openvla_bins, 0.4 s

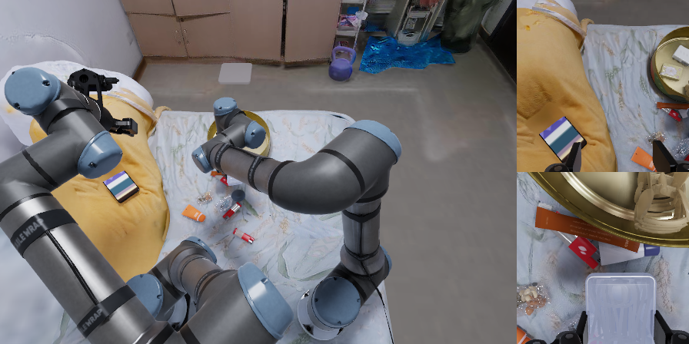R -94 12 1115, 3 70 71, 99 -14 9, 56. L -369 -104 764, -3 8 100, 100 -2 3, 65. Camera 1048, 0 -55 -83

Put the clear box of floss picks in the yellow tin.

130 113 122 129 125 124 49 128 128 128 128 128 128 190
